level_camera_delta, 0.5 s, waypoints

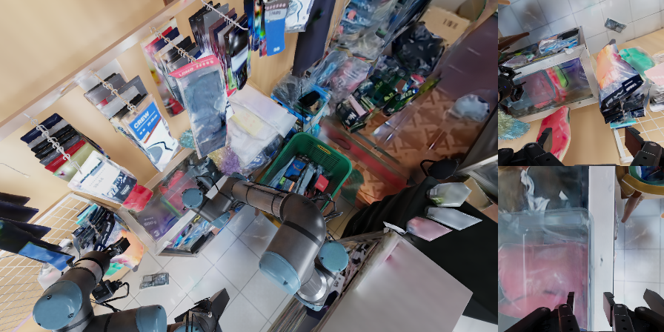R -259 1199 260, -16 97 15, 72 22 -65, 40. L -440 829 38, -21 89 41, -88 1 -47, 88. Camera 1252, 0 94 35, 100 0 0

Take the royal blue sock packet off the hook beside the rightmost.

R508454494500500501501
